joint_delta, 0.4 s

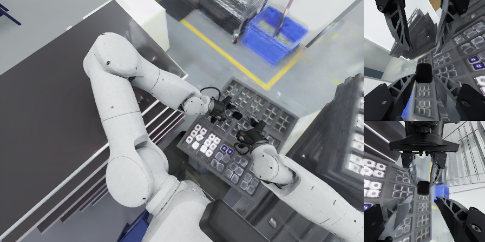R joints 5 -45 -25 -131 41 41 -9, 394 30 297, 56 53 -64, 73 6 68, 53. L joints 151 35 -110 -118 -31 -11 15, 418 83 262, 51 -71 -48, -73 -6 -68, 36. Camera 93 144 939, 19 16 -97, 65 -76 0

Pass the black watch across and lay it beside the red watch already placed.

R490491502509501499495501 L501501498502501499502464
